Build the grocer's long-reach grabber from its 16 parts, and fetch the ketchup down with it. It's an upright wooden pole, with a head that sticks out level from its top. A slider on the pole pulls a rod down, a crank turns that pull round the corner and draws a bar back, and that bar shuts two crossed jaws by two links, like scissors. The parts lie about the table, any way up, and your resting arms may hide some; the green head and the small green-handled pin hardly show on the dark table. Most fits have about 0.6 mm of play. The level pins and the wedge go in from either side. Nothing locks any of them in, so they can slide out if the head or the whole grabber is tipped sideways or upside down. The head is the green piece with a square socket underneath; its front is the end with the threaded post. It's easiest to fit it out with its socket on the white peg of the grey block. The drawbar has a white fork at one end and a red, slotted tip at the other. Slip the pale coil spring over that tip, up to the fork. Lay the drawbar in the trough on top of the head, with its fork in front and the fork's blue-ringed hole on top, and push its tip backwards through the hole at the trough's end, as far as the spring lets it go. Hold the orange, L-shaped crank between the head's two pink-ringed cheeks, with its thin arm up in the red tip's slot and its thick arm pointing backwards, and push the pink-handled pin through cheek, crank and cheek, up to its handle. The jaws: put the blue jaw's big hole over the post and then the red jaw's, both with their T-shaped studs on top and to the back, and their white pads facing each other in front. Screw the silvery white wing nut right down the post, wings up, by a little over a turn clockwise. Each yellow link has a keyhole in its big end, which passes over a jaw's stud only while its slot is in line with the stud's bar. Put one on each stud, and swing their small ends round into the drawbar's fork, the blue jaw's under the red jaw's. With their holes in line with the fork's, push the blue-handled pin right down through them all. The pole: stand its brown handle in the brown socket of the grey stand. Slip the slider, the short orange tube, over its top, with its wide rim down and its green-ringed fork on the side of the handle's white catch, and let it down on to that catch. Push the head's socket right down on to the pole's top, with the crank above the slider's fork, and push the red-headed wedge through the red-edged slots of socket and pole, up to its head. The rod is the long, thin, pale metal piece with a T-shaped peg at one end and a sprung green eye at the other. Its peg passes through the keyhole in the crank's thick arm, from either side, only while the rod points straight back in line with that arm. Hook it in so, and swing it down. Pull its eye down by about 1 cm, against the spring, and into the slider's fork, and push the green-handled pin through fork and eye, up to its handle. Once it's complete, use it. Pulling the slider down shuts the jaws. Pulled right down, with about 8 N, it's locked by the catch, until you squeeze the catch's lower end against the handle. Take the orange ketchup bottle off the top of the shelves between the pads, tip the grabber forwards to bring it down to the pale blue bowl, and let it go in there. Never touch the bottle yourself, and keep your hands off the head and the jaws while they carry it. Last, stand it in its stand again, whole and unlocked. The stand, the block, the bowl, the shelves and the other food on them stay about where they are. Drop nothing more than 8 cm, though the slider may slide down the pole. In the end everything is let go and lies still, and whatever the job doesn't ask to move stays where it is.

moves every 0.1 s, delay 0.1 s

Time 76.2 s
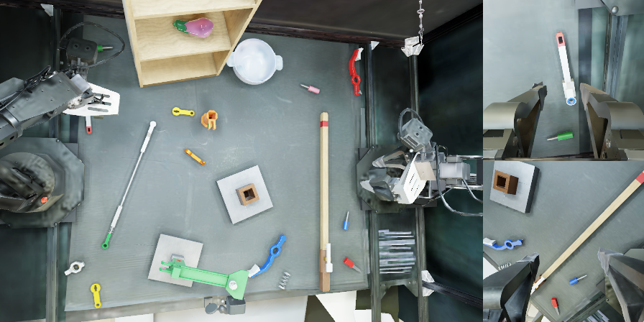C574 R617659253458591504570530564062 L461698292496599512400495509037

R500508502501499496500 L497498519496487497500
R499507502501499496500 L500498511499494498500
R500508502501499496500 L501498505
R499507502501499496500 L502498505
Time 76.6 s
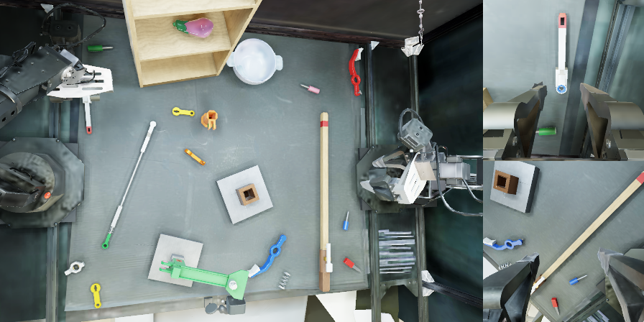C574 R617659253458591504570530564062 L459698298498600506401499489037

R500508502501499496500 L502498505
R499507502501499496500 L502498504
R499507502501499496500 L502498504
R499507502501499496500 L502498504
R499507502501499497500 L502498504
R499507502501499497500 L502498504
R500506502501500497500 L501499504
R500506502501500497500 L500499503
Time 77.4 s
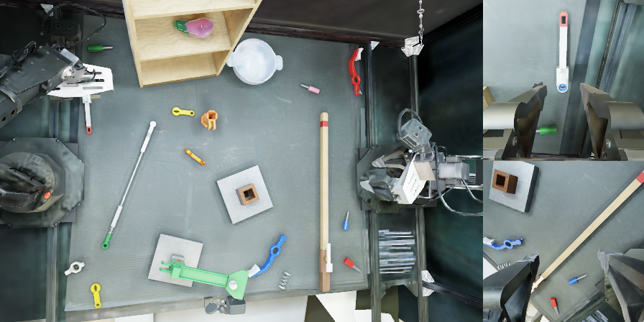C574 R617659253458591504570529565062 L459698299498600507401499489037

R499506502501500497500 L500499502
R499506502501500497500
R499506501
R500506501
R499506501
R500506501
R500506501
R500506501
R500506500
R500506501 L500508501500500502500
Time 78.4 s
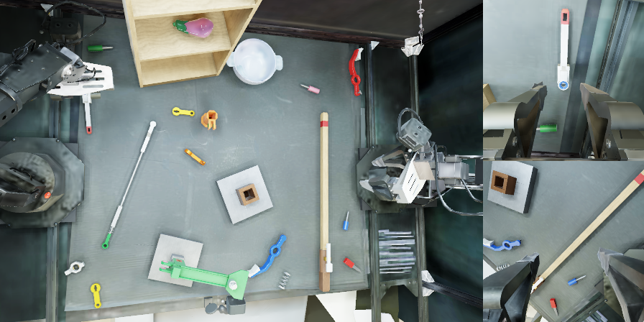C574 R617659253459591505571529565062 L459698299498600507401499489037

R499506501 L500515503
R499506501 L500523503500501503500
R500506500 L499529501500501503500
R500506501 L498528498499501503500
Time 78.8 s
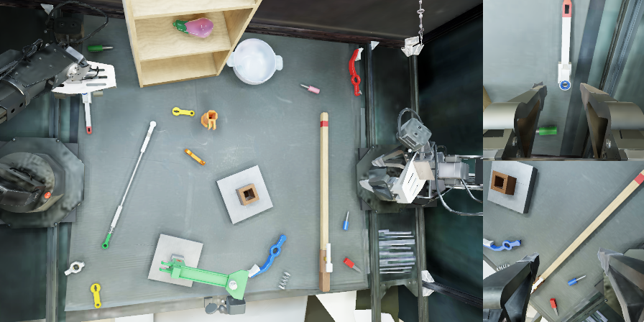C574 R617659253459591505571529565062 L460702301497600507401498488037

R499506501 L498524496
R500505501 L498518495
R500506500 L498514495
R499506500 L498509494
